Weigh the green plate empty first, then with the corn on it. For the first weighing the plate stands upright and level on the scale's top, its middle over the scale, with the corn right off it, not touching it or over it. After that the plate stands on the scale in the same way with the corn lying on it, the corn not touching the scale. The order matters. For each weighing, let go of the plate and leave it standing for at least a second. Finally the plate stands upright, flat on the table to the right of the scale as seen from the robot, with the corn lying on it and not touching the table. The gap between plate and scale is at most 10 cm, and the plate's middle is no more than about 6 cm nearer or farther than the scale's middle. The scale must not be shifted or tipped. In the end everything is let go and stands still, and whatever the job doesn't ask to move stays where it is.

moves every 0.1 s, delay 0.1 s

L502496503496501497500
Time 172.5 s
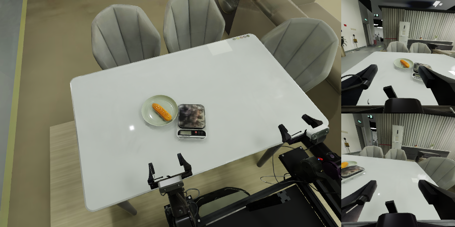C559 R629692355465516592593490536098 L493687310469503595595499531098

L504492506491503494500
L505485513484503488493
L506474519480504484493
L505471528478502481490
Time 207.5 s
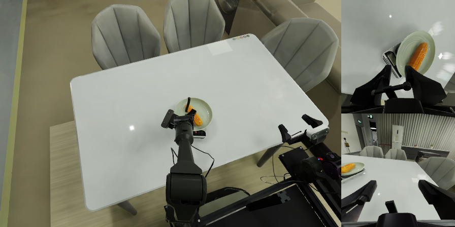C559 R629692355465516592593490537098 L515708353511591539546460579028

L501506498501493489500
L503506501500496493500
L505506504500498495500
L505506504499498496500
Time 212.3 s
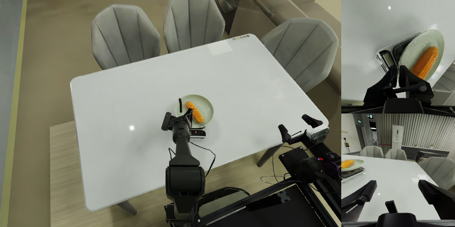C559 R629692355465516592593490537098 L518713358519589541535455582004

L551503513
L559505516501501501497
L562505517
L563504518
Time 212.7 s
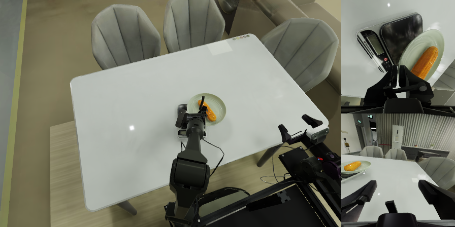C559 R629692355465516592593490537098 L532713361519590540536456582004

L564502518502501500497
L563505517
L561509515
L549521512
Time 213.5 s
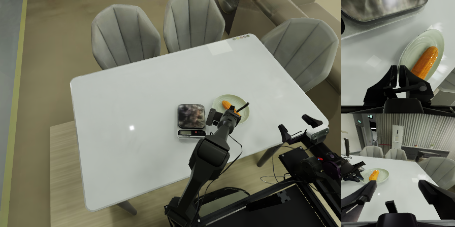C559 R629692355465516592593490537098 L567726369517591538537459583004

L507507506505502499497
L505504503503502500497
L503502500502502501497
L502501499
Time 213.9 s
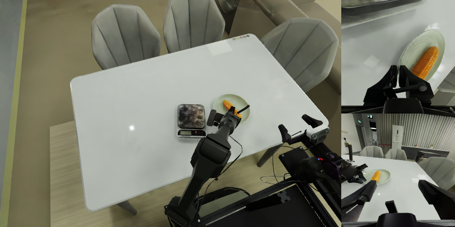C559 R629692355465516592593490537098 L569729371518590540536456582004

L502501499
L502501499
L502501499
L502501499
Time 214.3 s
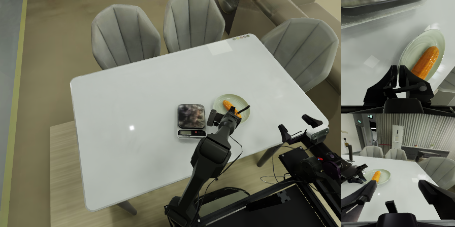C559 R629692355465516592593490537098 L569729371518590541537455582004

hold
hold
hold
hold
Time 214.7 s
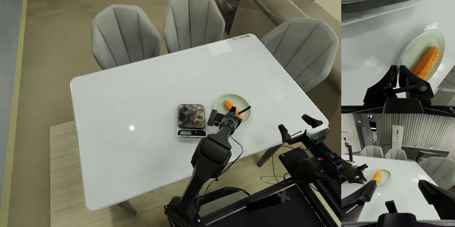C559 R629692355465516592593490537098 L570729371518589541537455581004

hold
hold
L499501499500500500514
L499501499500500500514
L499500499500500500511
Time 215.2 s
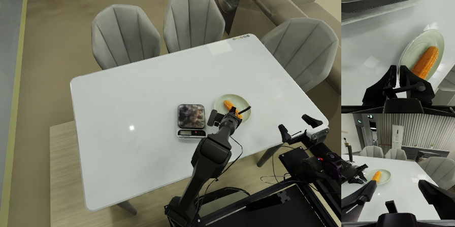C559 R629692355465516592593490537098 L569729370518589541538455581011

L500498501
L500498501
L500498501
L498489496
L495479491
L492465485500500500515
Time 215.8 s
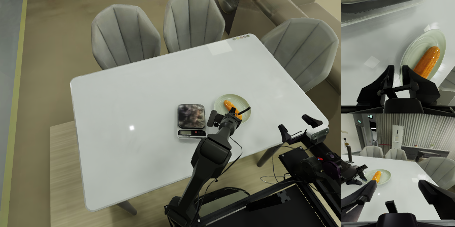C559 R629692355465516592593490537098 L569729370518589541538455581017

L490455480500500500515
L490458479499500500516
L491464480499500500509
L495480486498500500505
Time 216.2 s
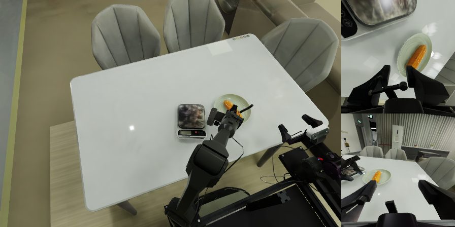C559 R629692355465516592593490537098 L566715365519588543538453580037

L497492491
L499500495
L500502496
L500502497
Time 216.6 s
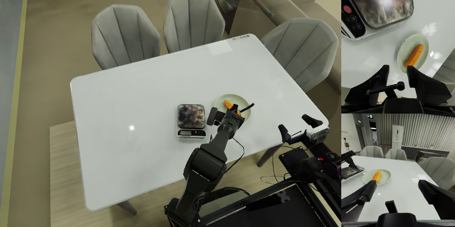C559 R629692355465516592593490537098 L565711363519588543538453580039

L500502497
L500501498
hold
hold
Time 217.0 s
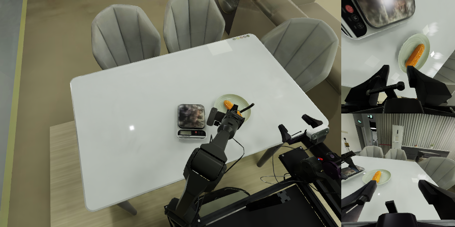C559 R629692355465516592593490537098 L565711362519589542538454580039

hold
hold
hold
hold
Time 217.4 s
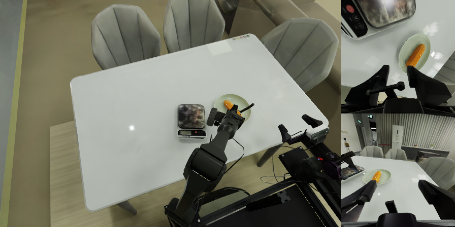C559 R629692355465516592593490537098 L565711362519589541538455581039

hold
hold
hold
hold
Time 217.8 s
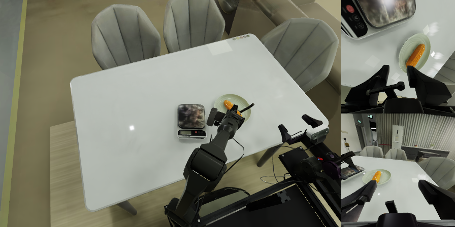C559 R629692355465516592593490537098 L565711362519589541538455581039

hold
hold
hold
hold
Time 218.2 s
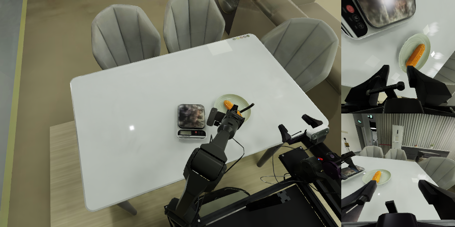C559 R629692355465516592593490537098 L565711362519589541538455581039

done
